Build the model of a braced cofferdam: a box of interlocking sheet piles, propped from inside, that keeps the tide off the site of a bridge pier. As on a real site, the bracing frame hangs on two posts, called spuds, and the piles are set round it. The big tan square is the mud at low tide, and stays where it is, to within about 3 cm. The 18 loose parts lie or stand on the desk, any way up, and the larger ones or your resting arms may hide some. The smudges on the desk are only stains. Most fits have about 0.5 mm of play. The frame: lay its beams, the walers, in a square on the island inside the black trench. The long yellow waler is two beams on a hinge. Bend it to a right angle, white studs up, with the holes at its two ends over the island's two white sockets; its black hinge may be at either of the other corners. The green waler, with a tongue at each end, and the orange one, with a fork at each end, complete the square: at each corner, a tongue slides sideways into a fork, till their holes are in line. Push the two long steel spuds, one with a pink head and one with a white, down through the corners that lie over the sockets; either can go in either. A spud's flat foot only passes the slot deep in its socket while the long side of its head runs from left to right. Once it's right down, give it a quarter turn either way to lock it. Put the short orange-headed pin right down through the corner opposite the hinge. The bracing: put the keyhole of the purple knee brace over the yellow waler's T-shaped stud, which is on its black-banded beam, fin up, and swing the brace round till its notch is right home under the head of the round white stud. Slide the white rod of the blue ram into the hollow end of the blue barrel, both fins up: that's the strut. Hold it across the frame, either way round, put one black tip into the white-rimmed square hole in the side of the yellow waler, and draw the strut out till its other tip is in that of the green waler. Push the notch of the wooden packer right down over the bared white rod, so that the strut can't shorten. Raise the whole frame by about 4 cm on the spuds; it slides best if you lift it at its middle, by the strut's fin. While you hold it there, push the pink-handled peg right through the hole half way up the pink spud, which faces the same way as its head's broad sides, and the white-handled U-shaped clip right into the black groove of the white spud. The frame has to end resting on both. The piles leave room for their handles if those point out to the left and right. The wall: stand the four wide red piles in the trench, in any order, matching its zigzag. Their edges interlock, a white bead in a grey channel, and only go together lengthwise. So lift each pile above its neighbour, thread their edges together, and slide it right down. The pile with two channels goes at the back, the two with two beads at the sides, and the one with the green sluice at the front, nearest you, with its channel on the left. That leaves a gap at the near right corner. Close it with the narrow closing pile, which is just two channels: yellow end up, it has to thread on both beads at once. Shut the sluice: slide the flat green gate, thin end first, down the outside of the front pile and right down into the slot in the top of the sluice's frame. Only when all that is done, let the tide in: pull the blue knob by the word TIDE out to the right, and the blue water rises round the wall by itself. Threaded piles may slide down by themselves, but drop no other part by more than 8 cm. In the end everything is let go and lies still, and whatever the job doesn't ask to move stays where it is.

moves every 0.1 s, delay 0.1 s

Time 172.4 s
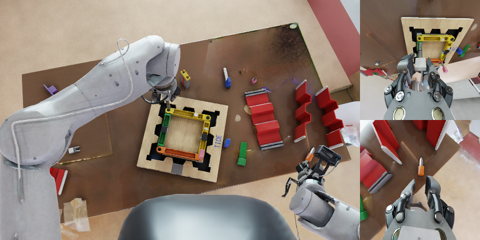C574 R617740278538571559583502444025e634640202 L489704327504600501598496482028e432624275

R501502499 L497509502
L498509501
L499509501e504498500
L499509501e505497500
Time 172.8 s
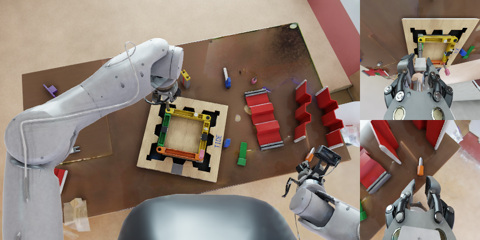C574 R618740278539571559583501444025e634640202 L489708328501600501598499480028e434625275

L498506501
L498502502
hold
hold
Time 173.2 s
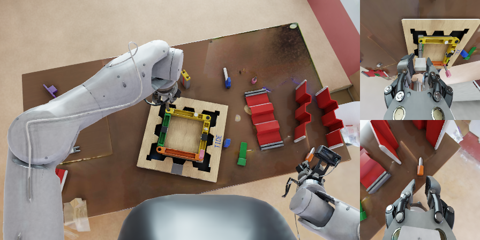C574 R618740278539571559583501444025e634640202 L489709328500600501598500480028e435624275

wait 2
L501505501
L501510502499501500490
L501512500
L499511500
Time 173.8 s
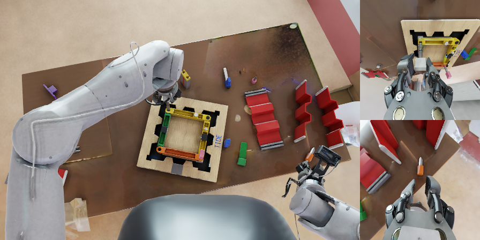C574 R618740278539571559583501444025e634640202 L489712329501600501598500479028e436625275

L499511500
L499511500
L499511499
L499510500
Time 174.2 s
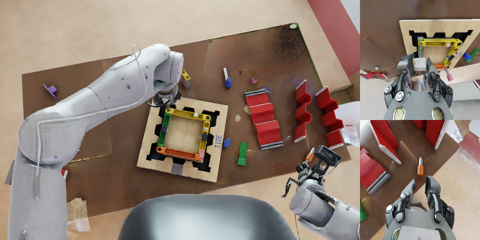C574 R618740278539571559583501444025e634640202 L489715328501600500598499479028e437627275

L499511500
L499513500
L499513500
L499511500
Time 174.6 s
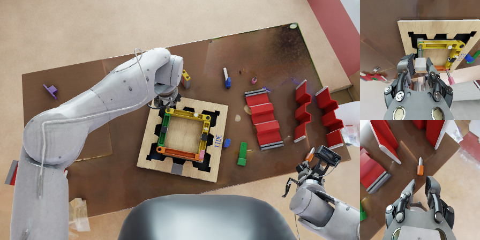C574 R618740278539571559583501444025e634640202 L489720328501600500598499479028e438630275

L500509500
L500508500
L500508500
L500508500
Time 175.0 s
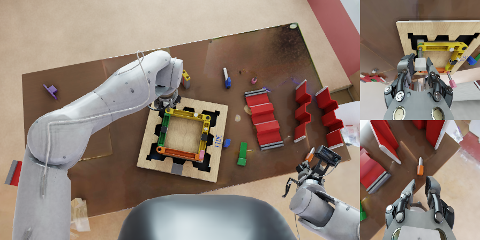C574 R618740278539571559583501444025e634640202 L489723328501600500598500479028e438632275

L500508500
L500505500
hold
hold
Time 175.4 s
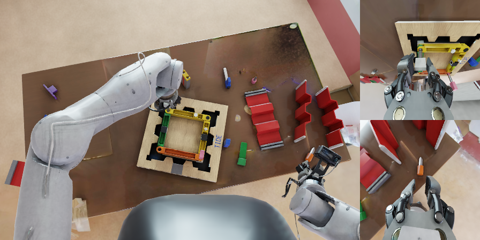C574 R618740278539571559583501444025e634640202 L489725328500600500598500480028e439633275

hold
L500501500501506500490
L500501500501512500490
L500501499500516500490
L499501499500519501490
L499501499500520501490
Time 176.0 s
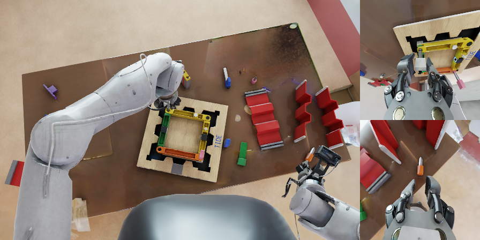C574 R618740278539571559583501444025e634640202 L489725329501600501592499462028e439633275

L499501499500519501490
L499501499500519500490
L499501499500520500490
L499501499500520501490
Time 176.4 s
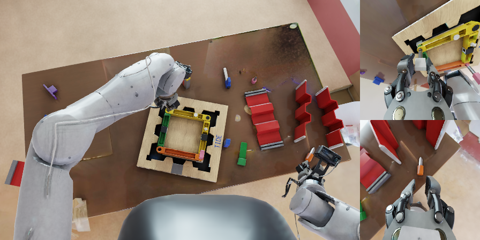C574 R618740278539571559583501444025e634640202 L489725329501600501577499437028e440632275

L499501499500519501490
L499501499500519501490
L499501500500519501490
L499501500500519501490
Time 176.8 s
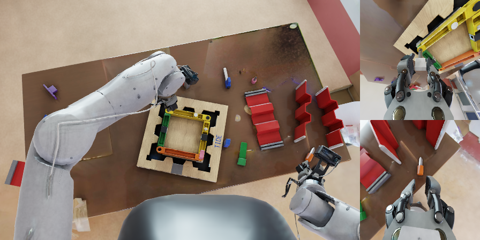C574 R618740278539571559583501444025e634640202 L490725328501600500556500417028e441631275

L499501500500519500490
L499501500500520500490
L499501500500520501490
L499501500500519501490
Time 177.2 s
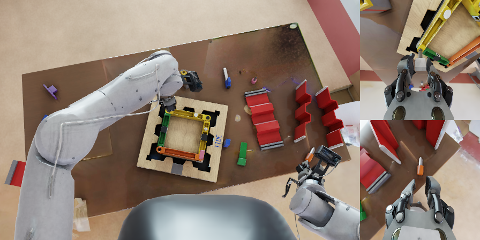C574 R618740278539571559583501444025e634640202 L490725328501600500529499404028e442630275

L499501500500519500490e497504500
L499501500501519500490e496504500
L499501500501519500490
L499501500500518500490
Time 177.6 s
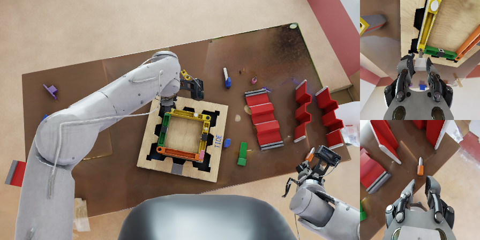C574 R618740278539571559583501444025e634640202 L490725328501600500504500400028e442631275

L499501500500516500490
L499501500500511501490
L499501500500507501490
L499501500500504500490
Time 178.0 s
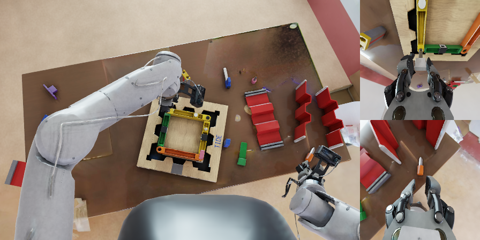C574 R618740278539571559583501444025e634640202 L490725328501600499480499402028e442630275

hold
hold
hold
hold
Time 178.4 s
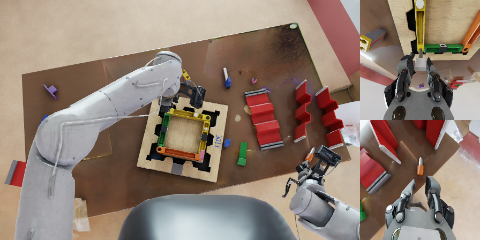C574 R618740278539571559583501444025e634640202 L490725328501600499478499402028e442630275

L499501500500500500514
L499501500500500500512
L499501500500499501510
hold
hold
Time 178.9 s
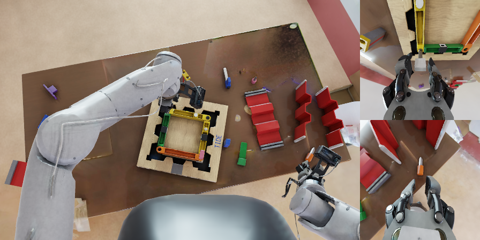C574 R618740278539571559583501444025e634640202 L490726328500600499478499402038e442631275

hold
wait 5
R503506505500501500509
R505511509500502500509
R505511510500503500506
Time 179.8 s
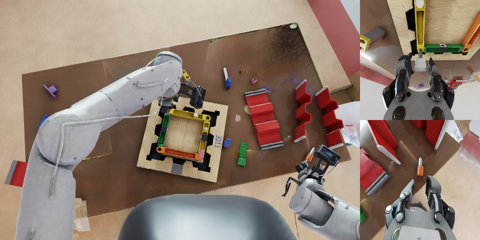C574 R618742279539571558582501443030e634641204 L490726328500600499478499402038e442631275

R503508508
R503506507
R504506505
R504506504
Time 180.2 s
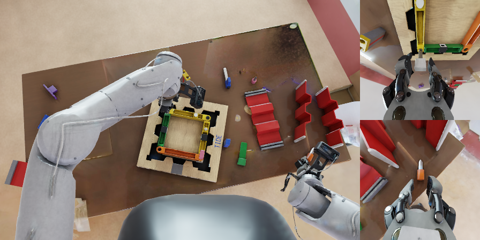C574 R620745282540571557581502441033e633643207 L490726328500600499478499402038e442631275

R503506504
R503506504
R503505504
R502503502
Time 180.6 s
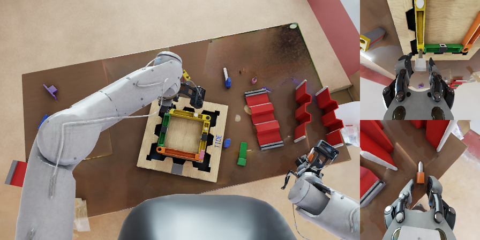C574 R621747283540571557581502441033e633644209 L490726328500600499478499402038e442631275

hold
hold
hold
R500500500500500500466
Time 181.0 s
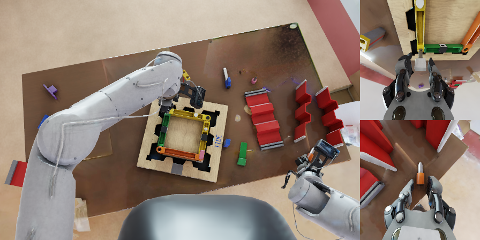C574 R622748284540571557581502441033e633644209 L490726328500600499478499402038e442631275

R500500500500500500466
R500500500500500500479
R500500500500500500482
R500500500500500500482
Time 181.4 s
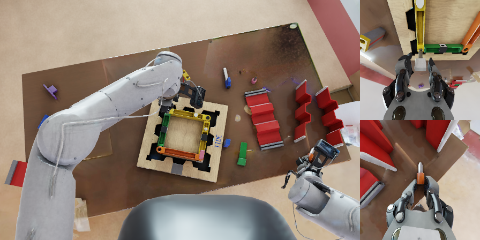C574 R622748284540571557581502441018e633644209 L490726328500600499478499402038e442631275

R500500500500500500482
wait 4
Le506487500
Le515475500
L498498501e523471498
L496498502e526473496
L496499502e529477494
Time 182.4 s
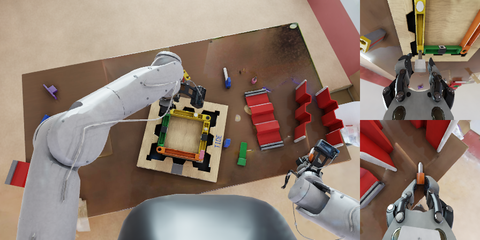C574 R622748284540571557581502441018e633644209 L490726328502600498480499402038e449623275

L496500501e531481492
L496500502e528486491
L496499502
L497500500
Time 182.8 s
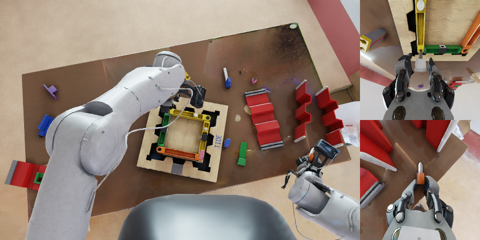C574 R622748284540571557581502441018e633644209 L490726328501600499479499402038e459616273

hold
L501501498
L501501498
L501501498
L501501498
L501501498
L501501498
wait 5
R500485500 L500486500
R500470500 L500471500
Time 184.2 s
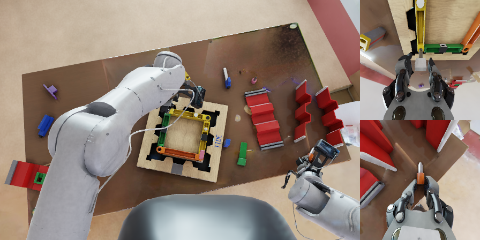C574 R621748284540572557581501441018e633644208 L490725328500600499479499402038e460615272

R497460503501504504490 L492472505503496499500
R494460503501507507490 L485483505505491498500
R493460504502508508490 L480491503505490499500e478481500
R491461504502508510490 L479495503505489499500e479486500
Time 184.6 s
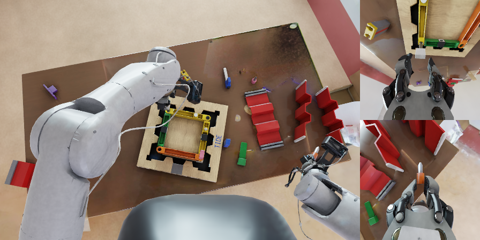C574 R619735283539575553577505437018e634638202 L486717329501600503486503401038e457607271

R489461504502509510490 L481499503505488498500
R490461504503509510490 L481501502504488499500
R489461505503508510490 L479502503504488499500
R489461504502509510490 L478502504505487498500
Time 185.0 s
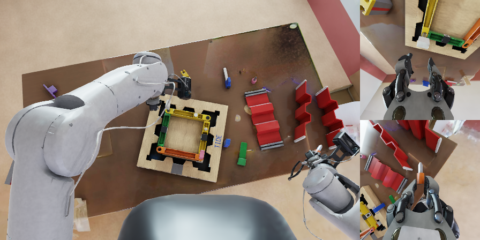C574 R615721283534580549567516428018e635634196 L478717329502599510503510401038e451602271

R488462505503509509490 L478503503505488499500
R484464506503508509490 L479503502505488499500
R479470502501508510490 L480503502505487498500
R478474500500508509490 L480503503505488498500
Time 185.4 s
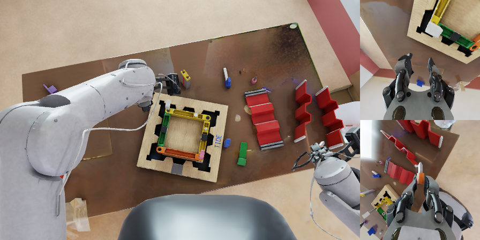C574 R608707285527584547553527420018e635631194 L470719330501598518520517404038e446600270

R473482501500508509490 L479503503505488499500
R466489503501507510490 L479503503505487499500
R463492504501506510490 L480503503505488499500
R463493506502507510490 L480503503505488498500
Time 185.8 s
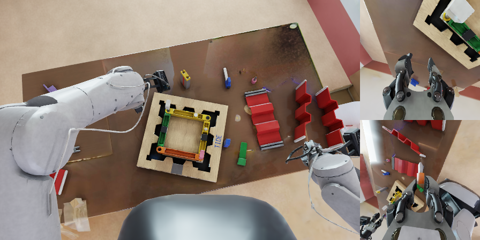C574 R597701284521588543538533414018e635632198 L462721331499597525537524410038e441599270

R461495506502508511490 L479503503505488498500
R461497505501507510490 L479503503504488499500
R461498505502507510490 L480503502505488499500
R460498505502507511490 L480504502505487498500
